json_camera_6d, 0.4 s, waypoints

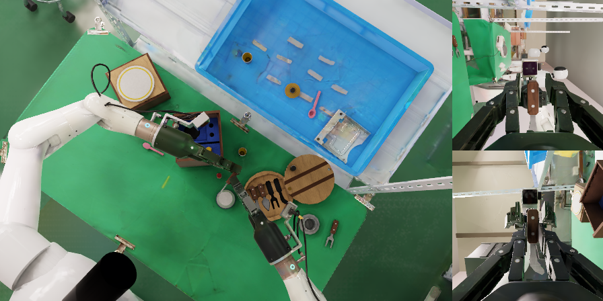R 22 85 1213, -52 -85 13, -2 16 99, 15. L 29 52 1217, 92 40 -6, 1 -15 -99, 34. Camera 1539, 0 -16 -99
{"right": {"position": [0.022, 0.085, 1.213], "rotation": [0.855, -0.508, 0.101, -0.020, 0.162, 0.987], "gripper": 0.015}, "left": {"position": [0.029, 0.052, 1.217], "rotation": [0.400, -0.905, 0.144, 0.007, -0.154, -0.988], "gripper": 0.034}}

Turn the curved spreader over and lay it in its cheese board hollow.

{"right": {"position": [0.025, 0.083, 1.213], "rotation": [0.858, -0.503, 0.100, -0.019, 0.163, 0.986], "gripper": 0.002}, "left": {"position": [0.027, 0.051, 1.219], "rotation": [0.397, -0.906, 0.146, 0.009, -0.156, -0.988], "gripper": 0.034}}
